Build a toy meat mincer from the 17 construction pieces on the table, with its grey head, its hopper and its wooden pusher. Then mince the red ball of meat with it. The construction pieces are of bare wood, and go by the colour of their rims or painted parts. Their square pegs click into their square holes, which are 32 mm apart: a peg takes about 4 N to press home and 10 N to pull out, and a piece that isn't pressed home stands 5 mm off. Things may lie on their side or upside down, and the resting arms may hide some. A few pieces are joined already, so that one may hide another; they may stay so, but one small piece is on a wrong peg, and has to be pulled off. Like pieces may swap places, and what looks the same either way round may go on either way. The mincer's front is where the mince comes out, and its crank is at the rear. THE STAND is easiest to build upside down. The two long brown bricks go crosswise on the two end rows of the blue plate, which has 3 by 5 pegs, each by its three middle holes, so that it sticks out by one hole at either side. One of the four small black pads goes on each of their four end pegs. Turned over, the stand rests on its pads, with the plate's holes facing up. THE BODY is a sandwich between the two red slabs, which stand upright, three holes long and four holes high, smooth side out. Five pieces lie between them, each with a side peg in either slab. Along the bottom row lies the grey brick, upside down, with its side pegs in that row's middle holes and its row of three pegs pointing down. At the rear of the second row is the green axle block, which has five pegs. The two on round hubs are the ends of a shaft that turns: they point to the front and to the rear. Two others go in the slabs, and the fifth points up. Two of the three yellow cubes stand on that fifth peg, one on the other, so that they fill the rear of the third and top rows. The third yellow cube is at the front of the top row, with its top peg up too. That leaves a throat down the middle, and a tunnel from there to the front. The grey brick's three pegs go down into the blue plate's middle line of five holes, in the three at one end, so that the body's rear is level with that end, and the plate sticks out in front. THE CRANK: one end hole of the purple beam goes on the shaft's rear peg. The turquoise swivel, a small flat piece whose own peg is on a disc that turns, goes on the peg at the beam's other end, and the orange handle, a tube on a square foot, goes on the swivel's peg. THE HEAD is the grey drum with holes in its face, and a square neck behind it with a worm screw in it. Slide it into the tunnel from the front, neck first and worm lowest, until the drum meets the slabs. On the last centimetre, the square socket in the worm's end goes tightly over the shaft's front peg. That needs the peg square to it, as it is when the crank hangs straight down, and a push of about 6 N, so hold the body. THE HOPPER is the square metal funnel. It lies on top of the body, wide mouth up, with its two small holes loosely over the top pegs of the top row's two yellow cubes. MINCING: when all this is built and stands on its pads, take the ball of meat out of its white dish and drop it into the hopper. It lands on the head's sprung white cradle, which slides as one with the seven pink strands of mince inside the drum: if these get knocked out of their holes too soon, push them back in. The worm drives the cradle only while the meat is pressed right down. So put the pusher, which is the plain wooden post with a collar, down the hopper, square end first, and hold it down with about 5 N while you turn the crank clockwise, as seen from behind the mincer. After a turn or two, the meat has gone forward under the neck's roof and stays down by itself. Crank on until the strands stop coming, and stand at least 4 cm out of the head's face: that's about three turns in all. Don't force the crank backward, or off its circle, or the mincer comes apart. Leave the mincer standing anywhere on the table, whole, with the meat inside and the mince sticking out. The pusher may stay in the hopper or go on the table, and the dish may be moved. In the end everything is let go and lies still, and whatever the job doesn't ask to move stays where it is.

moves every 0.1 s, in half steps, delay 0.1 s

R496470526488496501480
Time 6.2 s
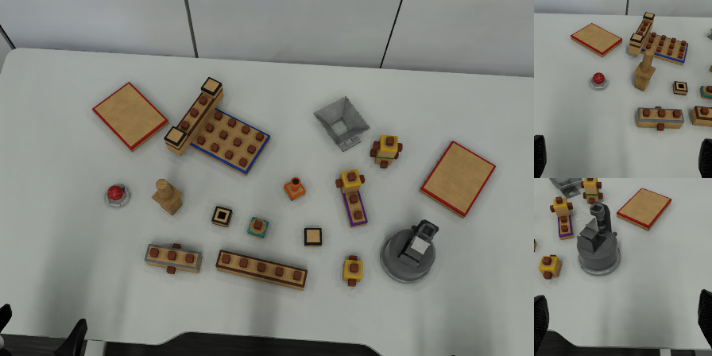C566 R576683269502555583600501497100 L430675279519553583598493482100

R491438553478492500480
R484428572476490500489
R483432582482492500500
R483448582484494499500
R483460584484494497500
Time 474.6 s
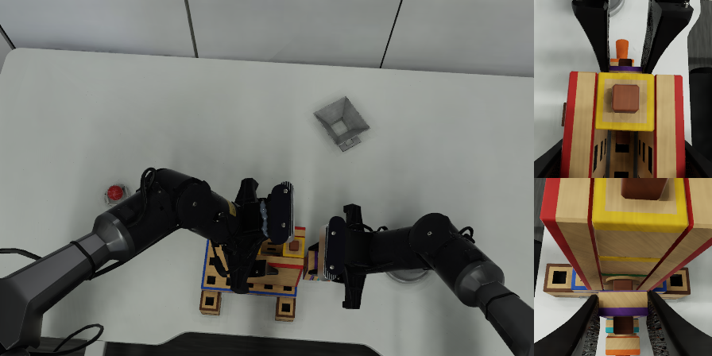C566 R518707305434575509505493600031 L505694306549587497494500400063

R486494499 L500510496
R482492500496502504490 L500512496
R478490500497504506490 L502512496496498500490
R476488500497504506490 L504512496
R474486500497504508490 L506514495
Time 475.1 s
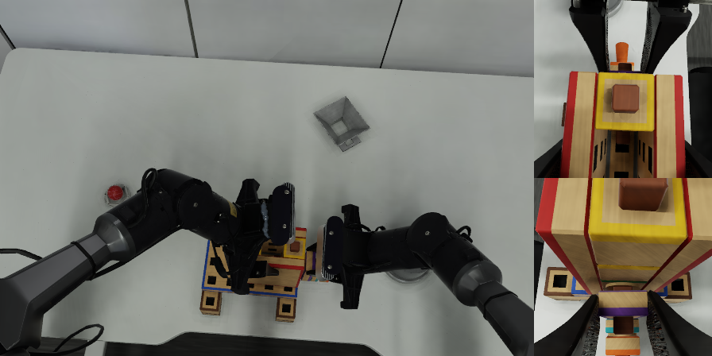C566 R517707305434575508505494600031 L505694306549587497493500400063

R470484499495504510490 L507514493
R468482499495504510490 L507514493
R472484498497502508490 L507514493
R474482498499500508490 L507514493
R474482498499500508490 L507514493
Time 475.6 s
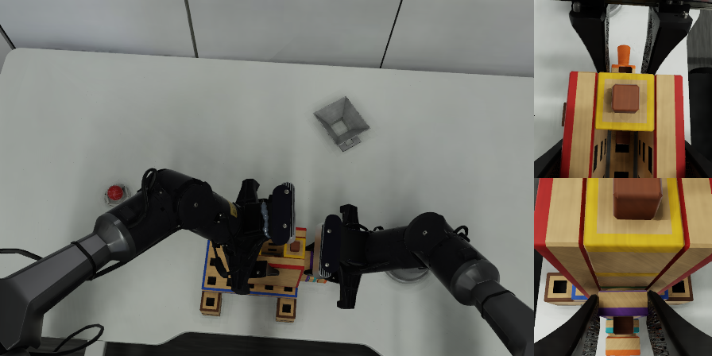C566 R517707305434575508507495600031 L505694306549587497494500400063

R472482498499500508490 L507514493
R474482498499500508490 L507514493
R474482498499500508490 L507514493
R474482498499500508490 L507514493
R472482498499500508490 L507514493
R488494499500500502490 L504506498
R506504501502500498490 L498498500502500500490
R504502502502500498521 L498498500502500500521
R500502502502500498521 L500498500500500500521
R500502502500502500518 L500500500500500500518
R507502511504506498500 L494498505
R510502517504508498500 L493494507
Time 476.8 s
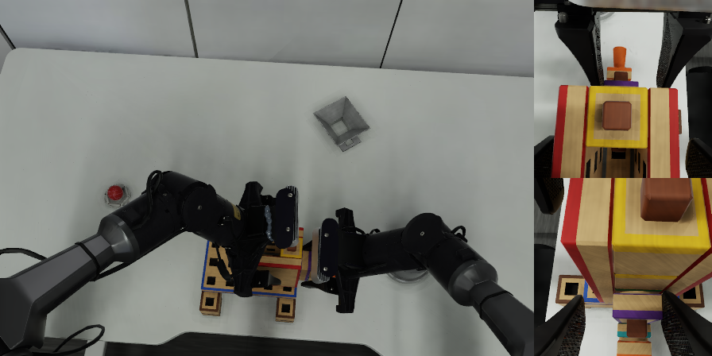C566 R515707303433574505504497600050 L506695305549587496493499400083

R510502517504508498500 L493494507
R510502517504508498500 L493494507
R521494514504506498500 L486468505
R535484509504504498500 L478444504
R542456522512506499500 L449424517504488500500
R543430534518506500500 L420420529506478499500
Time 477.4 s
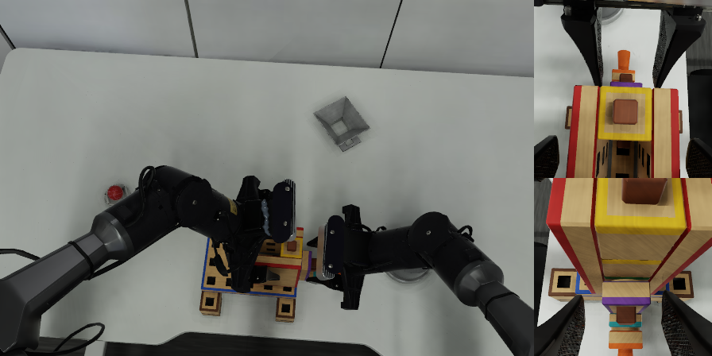C566 R519705305434575509507494600051 L504688307550586498494500400083

R540422547522508500537 L407438536508470499500
R541422553524510498537 L409456536508468499500
R539430551522510496523 L414474530506468499500
R549438550517514492505 L416486522504468502500
R558444547515518491500 L415488520506468501500
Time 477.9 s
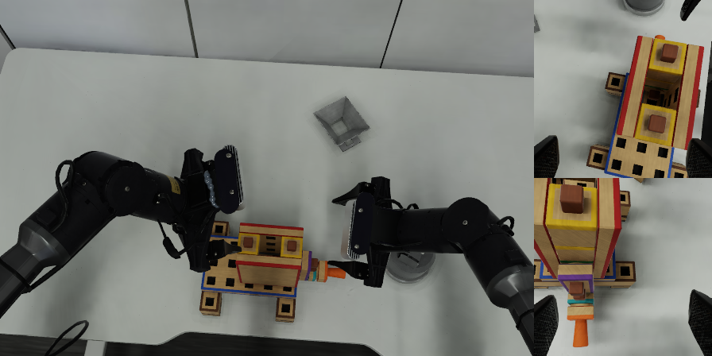C566 R527691316436573524512479597087 L487678314551585513516506401083

R562450545513520489500 L417486519506468499500
R572462540509522487500 L417486517508468499500
R581472535505524486500 L417488513508466499500
R583478531501526486500 L421490511508468499500
R586492520497526484500 L418492507508466499500
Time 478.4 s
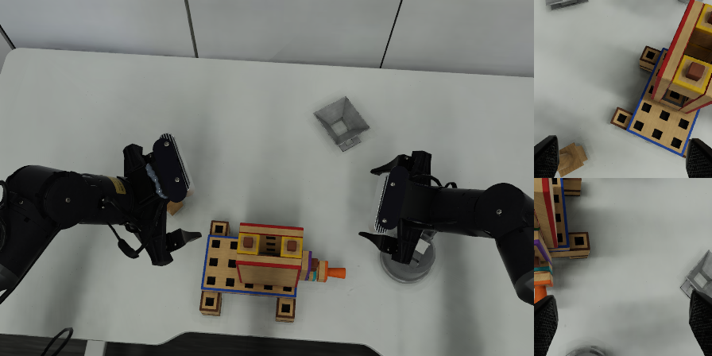C566 R542685324448577537524472593088 L471674317547584528537510408083

R589502512493528485500 L416492505510464499500
R581506505493526485500 L424494503510468501500
R580518497489526485500 L424494499510466501500
R579526489485526485500 L421496497510466501500
R571528486485522489500 L427498494508468499500
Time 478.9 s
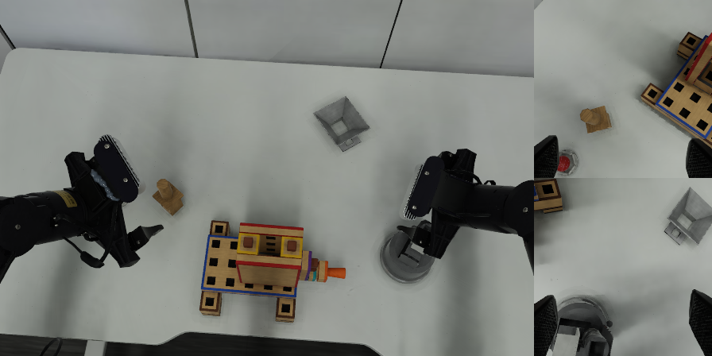C566 R556687325462584539536474590088 L457672317541581542554515417083

R564540474481522490500 L429500492508468499500
R559552465475520492500 L427500488508466501500
R553556461475520492500 L433502488508468501500
R546560456473518494500 L432502484510468501500
R538566452471514495500 L436504482510468501500
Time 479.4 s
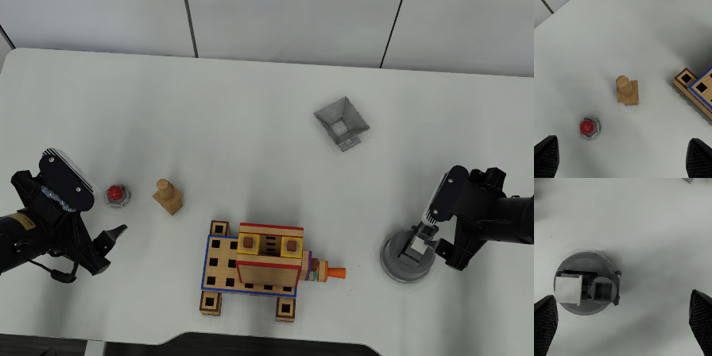C566 R569695320473590533547483587088 L444671315531578555571520432083

R532564453472512496500 L440504483508470501500
R525548464478510498500 L455504488506476501500
R512544475484508499500 L463504489506480501500
R501540484488506499500 L467506489506482501500
R497542488490504499500 L469506489504482502500
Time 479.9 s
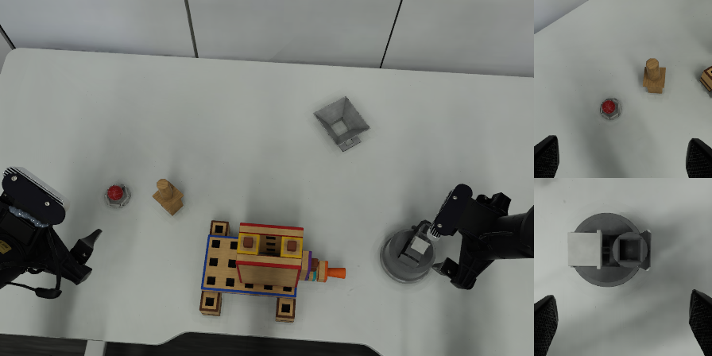C566 R573705311476595520552495585088 L434672312520575563581523447083

R497536494492504499500 L471506491504484502500
R496530498494502501500 L475504492504488500500
R496526498 L479504494504490500500
R498526498496502498500 L483504493502492500500
R496524498 L485504493502492500500
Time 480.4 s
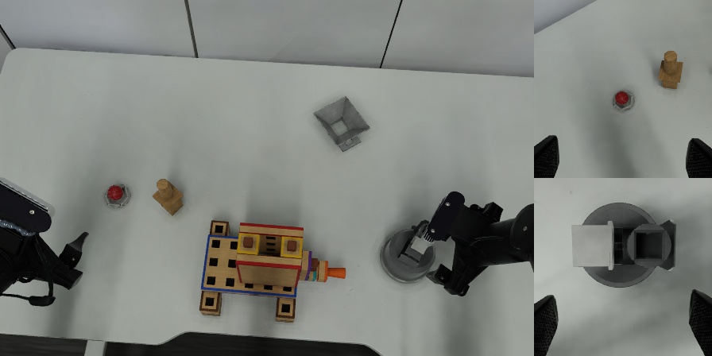C566 R572710310476596517553499585088 L430672311515573566585525454083

R494524499496502500500 L485504493502490500500
R498520498 L490504495502492500500
R500514500 L492504497
R500510500 L494504499
R500508502 L494504501
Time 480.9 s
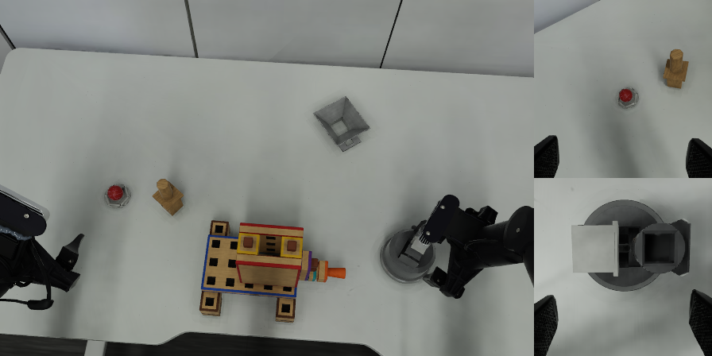C566 R571713310476596515554500584088 L428672310513573568587525457083

R500506502 L494504501
R500506502 L494504501
R498504500 L496504498
R498504500
hold
